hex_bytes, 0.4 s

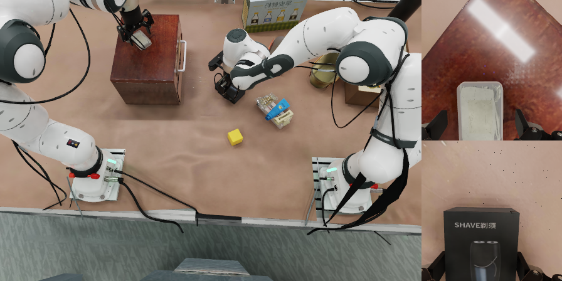R 88 1057 644, 0 100 0, 68 0 73, 88. L -301 857 766, 0 100 0, 76 0 64, 88. Camera 1080, 0 94 34, 100 0 0

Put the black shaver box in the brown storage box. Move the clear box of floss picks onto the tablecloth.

7F98018048008008000027F880380A800800800005
